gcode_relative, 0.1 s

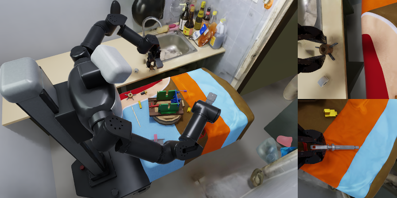R 609 -149 58, 41 19 -89, 54 -84 6, 11. L 481 431 62, 1 25 -97, -100 7 1, 34. Camera 32 -555 1146, 23 53 -82, 92 -40 0

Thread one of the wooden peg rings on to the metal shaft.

T1 G91 G1 X-5.2 Y8.7 Z16.7 A1.1 B-2.2 C0.0 S0.0
T2 G91 G1 X-1.4 Y-5.3 Z20.3 A-0.9 B0.3 C-1.8 S0.0
